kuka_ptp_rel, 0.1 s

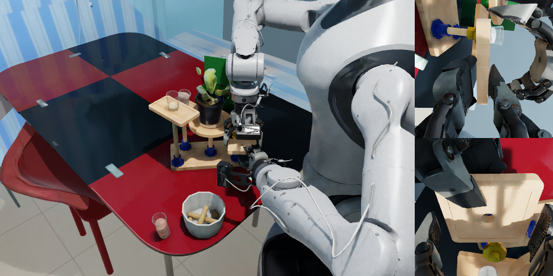R joints 3 -55 -11 -124 -9 2 69, 254 -23 171, -3 24 -97, 100 -3 -4, 100. L joints 49 -26 -2 -126 -35 -7 2, 242 9 176, 31 -90 -30, 6 -29 95, 12. Camera 308 780 851, 5 -77 -63, -100 -7 0

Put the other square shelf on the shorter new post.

R: GRIP(104.2)
L: PTP_REL {A1 0.01, A2 -0.08, A3 0.01, A4 0.03, A5 0.06, A6 0.07, A7 0.10}
L: GRIP(0.0)
